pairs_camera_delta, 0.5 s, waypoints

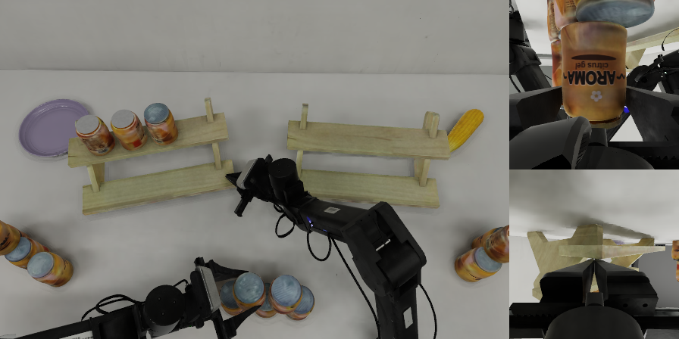R -63 20 939, -81 -23 53, -47 79 -39, 0. L -11 234 714, 88 -14 45, -35 -83 44, 64. Camera 892, -1 -47 -88

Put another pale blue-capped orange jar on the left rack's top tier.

R: position x=+3 y=+7 z=+8 rotation rx=-2.4 ry=+1.8 rz=-0.2 | L: position x=-29 y=-35 z=-22 rotation rx=-0.3 ry=-3.0 rz=-4.7 grip=-20
